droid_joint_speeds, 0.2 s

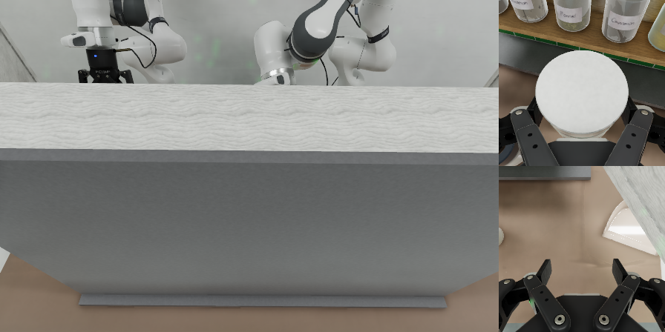R joints 9 -59 -16 -158 -16 128 6, 374 -447 273, 47 0 -88, 0 -100 0, 87. L joints -24 -6 -21 -123 64 132 -98, 553 94 273, 78 23 -58, 29 -96 1, 76. Camera 1055 -30 879, -60 0 -80, -1 100 1

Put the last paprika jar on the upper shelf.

[0.00, 0.00, 0.00, 0.00, 0.00, 0.00, 0.00, 0.00, 0.08, -0.12, 0.25, 0.29, -0.46, 0.28, 0.98, 0.59]
